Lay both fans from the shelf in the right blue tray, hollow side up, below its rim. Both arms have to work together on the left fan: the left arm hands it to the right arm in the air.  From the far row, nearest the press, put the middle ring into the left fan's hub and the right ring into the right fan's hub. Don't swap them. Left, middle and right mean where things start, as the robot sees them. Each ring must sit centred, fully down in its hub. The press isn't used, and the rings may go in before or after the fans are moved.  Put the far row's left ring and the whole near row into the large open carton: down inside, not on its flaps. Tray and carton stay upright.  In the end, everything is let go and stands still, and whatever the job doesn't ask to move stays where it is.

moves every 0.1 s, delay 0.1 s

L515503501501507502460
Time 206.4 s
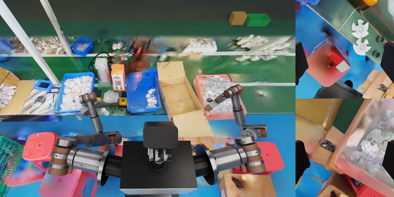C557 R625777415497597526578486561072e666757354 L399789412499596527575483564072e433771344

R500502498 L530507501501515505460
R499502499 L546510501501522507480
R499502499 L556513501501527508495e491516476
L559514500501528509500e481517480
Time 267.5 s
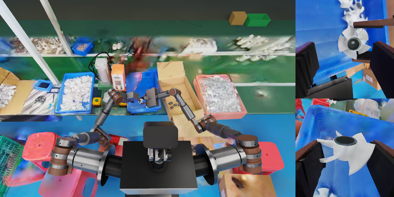C557 R490785432420559510492473596041e591757363 L475779429544584531589455495050e411768356

R491512512492514497500 L446525493497499512500
R486517517489521497500e486494499 L445528493497499513500
R485520521488527497500e482492498 L447527494497498513500e476504491
R483522520489528498500 L448527493497498513500e478505489
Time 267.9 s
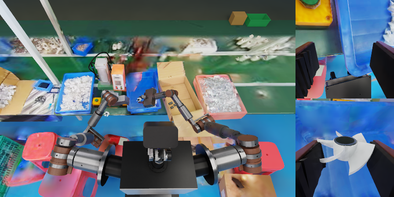C557 R485792440428565525523489597041e585755362 L452790426527592527596473498050e399769354

R482522521491528500500 L447526494497499512500
R482525517493521501500 L447526493497499512500
R484530515495516501500e479478507 L446526493497499513500
R488522508498508501500e488481509 L453523494497499511500
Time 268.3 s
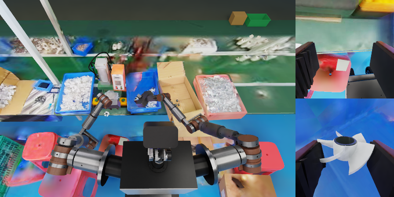C557 R478804449440568541556500583041e575750361 L429801422508597523600491500050e389771349

R493514504 L459520495498499509500e484502489
R497506502 L475515498499500505500e491503490
L489510501
L492508502
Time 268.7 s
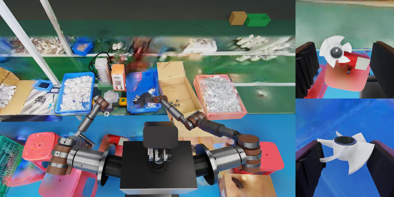C557 R476808449440569541556499583041e572745363 L416809421500598521600500501050e383772345

L493507502
Re504498504 L497503501
Re504498504
hold
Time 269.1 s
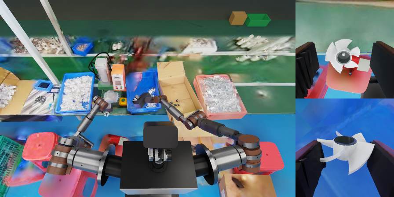C557 R475807449439568541556500583041e573745364 L415810422500598521600500501050e382772344

hold
hold
hold
hold
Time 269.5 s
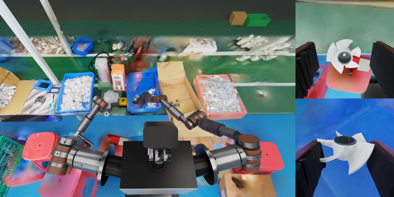C557 R475807449439568541556500583041e573744364 L414810422500598521600500501050e382772344

hold
hold
hold
R500500500500501500514 L500505497
